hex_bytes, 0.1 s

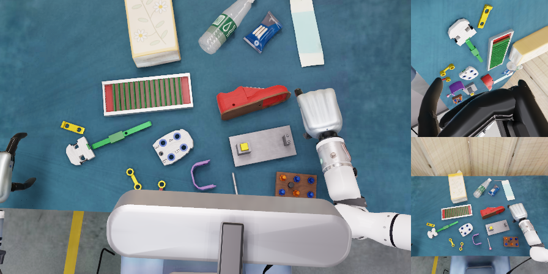R 237 957 237, -33 94 7, -20 -14 97, 90, tips -30 82 133, -39 155 139, -43 79 92, -54 79 74, -68 84 61. L -414 933 127, 63 67 40, -6 -46 88, 99, tips 39 64 136, 50 158 137, 49 78 87, 63 78 74, 72 83 55. Camera 1117, 0 98 19, 100 0 0

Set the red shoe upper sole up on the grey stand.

8208598438487BC809254800800800800800800800800800800800800800800800800800800800800800000800800800800800800800800800800800800800800800
